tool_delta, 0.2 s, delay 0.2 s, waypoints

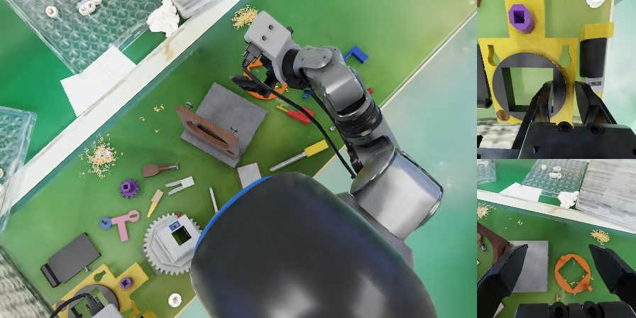R 15 614 300, -68 62 39, 50 1 87, 82. L -236 726 -177, 20 97 14, 65 -2 -76, 28. Camera 765, 0 98 19, 100 0 0

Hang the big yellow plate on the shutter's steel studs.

R500500500 L502492493504502500472
